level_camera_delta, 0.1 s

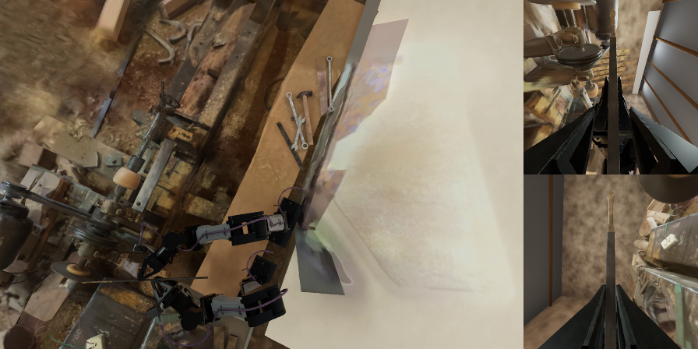R -419 1034 -186, -66 -8 -75, -13 99 0, 13. L -371 1041 -201, -75 -9 65, 12 -99 0, 46. Camera 1344, 0 99 17, 100 0 0

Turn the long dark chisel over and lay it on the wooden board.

R500500500500500500487 L500498500500500501499
